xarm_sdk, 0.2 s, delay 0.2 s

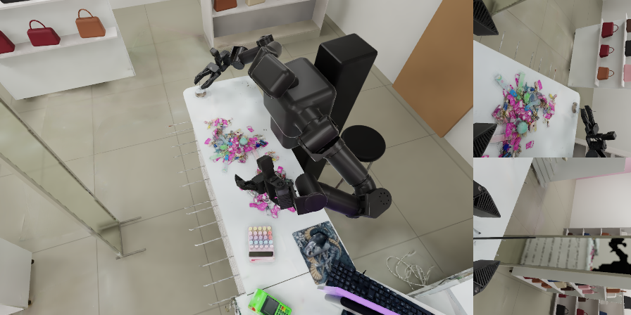R 216 -599 74, 89 35 -28, 37 -93 0, 54. L 262 153 246, 15 -86 -50, -98 -17 0, 102. Camera 543 694 1226, -23 -51 -83, -91 41 0
right.set_servo_cartesian([216.1, -598.6, 73.8, 179.9, -73.5, 21.8])
right.set_gripper_position(446)
left.set_servo_cartesian([262.1, 152.8, 246.2, -179.4, -60.3, -80.5])
left.set_gripper_position(845)

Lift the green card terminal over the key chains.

right.set_servo_cartesian([189.1, -609.7, 89.4, 179.8, -73.5, 22.0])
right.set_gripper_position(453)
left.set_servo_cartesian([262.0, 152.7, 246.2, -179.3, -60.3, -80.5])
left.set_gripper_position(847)
